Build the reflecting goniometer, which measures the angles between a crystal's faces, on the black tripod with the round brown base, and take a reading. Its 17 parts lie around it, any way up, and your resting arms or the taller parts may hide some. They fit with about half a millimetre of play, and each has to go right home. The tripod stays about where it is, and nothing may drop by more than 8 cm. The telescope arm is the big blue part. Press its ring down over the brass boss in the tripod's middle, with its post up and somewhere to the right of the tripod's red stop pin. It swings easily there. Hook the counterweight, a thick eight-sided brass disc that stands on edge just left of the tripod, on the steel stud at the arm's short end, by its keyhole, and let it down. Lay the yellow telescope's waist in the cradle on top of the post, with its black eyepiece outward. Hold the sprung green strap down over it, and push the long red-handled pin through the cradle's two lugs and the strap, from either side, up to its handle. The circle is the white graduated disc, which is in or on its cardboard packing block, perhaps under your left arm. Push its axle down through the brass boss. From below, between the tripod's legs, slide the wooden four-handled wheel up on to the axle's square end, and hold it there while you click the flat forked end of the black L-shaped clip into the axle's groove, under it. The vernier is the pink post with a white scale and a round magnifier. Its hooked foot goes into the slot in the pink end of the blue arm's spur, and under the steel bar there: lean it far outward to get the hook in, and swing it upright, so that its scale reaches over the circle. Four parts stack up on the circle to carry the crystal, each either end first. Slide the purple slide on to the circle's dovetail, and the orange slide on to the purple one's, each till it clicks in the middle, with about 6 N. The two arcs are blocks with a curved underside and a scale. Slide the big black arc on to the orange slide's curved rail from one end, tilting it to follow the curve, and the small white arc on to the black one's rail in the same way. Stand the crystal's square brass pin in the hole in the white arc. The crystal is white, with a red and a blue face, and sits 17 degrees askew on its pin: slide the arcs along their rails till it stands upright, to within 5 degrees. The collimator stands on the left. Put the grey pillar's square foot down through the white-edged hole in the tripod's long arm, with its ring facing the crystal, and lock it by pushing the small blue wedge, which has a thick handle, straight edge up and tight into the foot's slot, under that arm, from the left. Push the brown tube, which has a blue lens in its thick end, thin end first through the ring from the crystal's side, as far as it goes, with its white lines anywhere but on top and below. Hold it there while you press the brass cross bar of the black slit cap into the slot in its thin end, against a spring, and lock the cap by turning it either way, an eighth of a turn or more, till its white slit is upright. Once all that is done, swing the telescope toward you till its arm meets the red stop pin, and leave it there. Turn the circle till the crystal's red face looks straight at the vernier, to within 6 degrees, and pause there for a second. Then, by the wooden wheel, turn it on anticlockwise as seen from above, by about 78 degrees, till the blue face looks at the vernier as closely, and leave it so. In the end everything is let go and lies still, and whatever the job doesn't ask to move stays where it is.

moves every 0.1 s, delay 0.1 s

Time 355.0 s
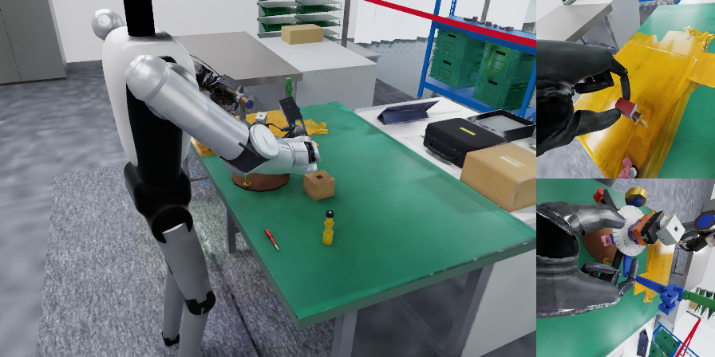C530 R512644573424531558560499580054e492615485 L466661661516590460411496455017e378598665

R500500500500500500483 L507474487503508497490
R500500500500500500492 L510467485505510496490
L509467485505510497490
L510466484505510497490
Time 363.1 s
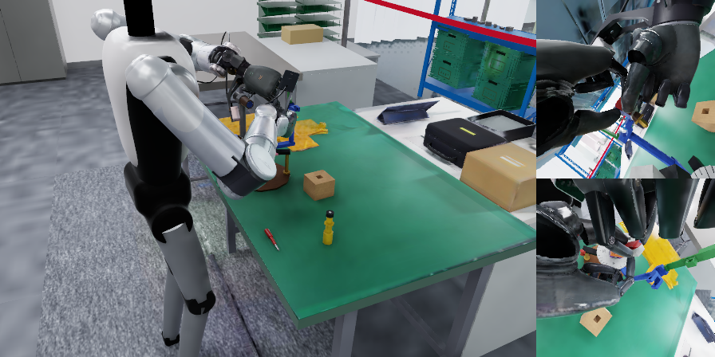C530 R508624574452516586581545537017e490619465 L510619575564571528457503590017e434597635

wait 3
L500500500500500499518
L500500500500500499518
L500500500500500500513
hold
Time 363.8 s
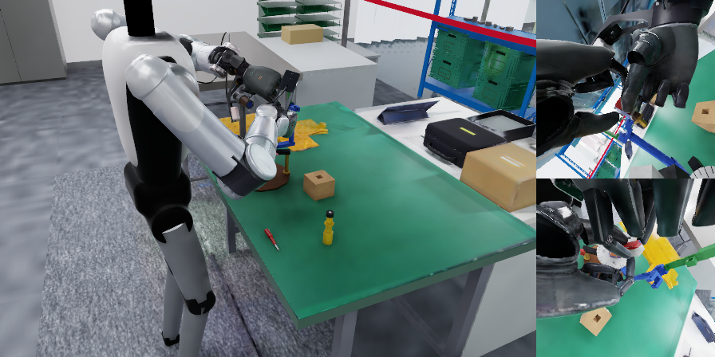C530 R509624574452516586581545538017e490619465 L510620575565571528457503590026e434597635

hold
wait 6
L499494500
L499488500
L497483505500501498500
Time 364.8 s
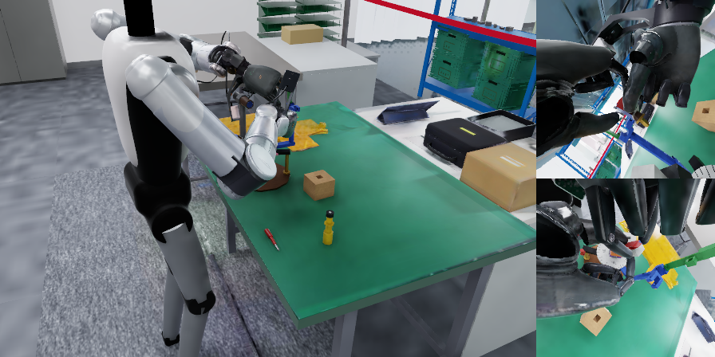C530 R509624574452516586581545537017e490619465 L510618575564571529457503590027e434596636

L495483511500501497500
L493493525501500495500
L491502533501500493500
L493506524501499496500e481508517
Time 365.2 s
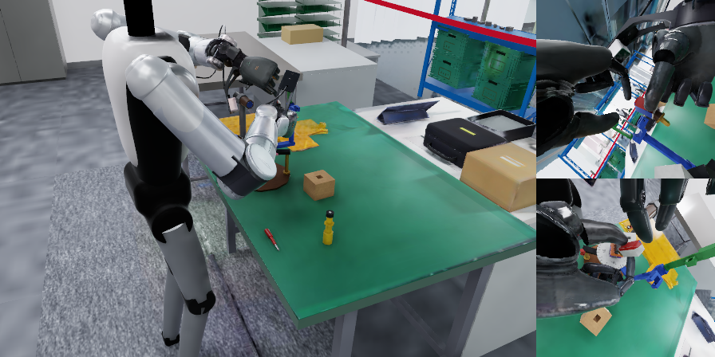C530 R509624574452516586581545537017e490619466 L508613581569567528458505591027e431595641

R494500504503502494490e499501502 L493508523501499496500
R489501507506503490490e494505504 L492506525501500494500
R488501507504502493490 L493506524501500496500
R488502507505503492490 L496504510
